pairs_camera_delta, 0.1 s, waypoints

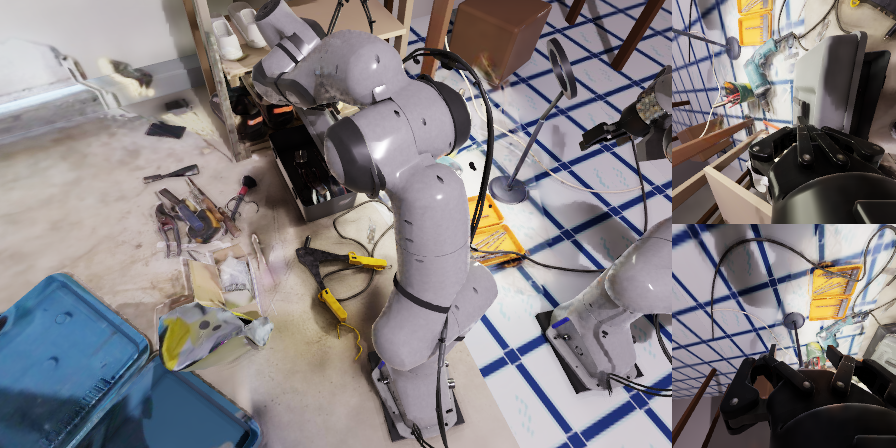R 617 -184 990, -7 24 97, -99 14 -10, 88. L 1 -313 1158, 42 39 82, -84 52 18, 0. Camera 1056, 0 -58 -81

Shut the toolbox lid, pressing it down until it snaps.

R: position x=+0 y=+1 z=+0 rotation rx=+0.1 ry=+0.0 rz=+0.0 grip=+1 | L: position x=-24 y=+19 z=+12 rotation rx=+0.3 ry=+0.8 rz=-1.2 grip=+1
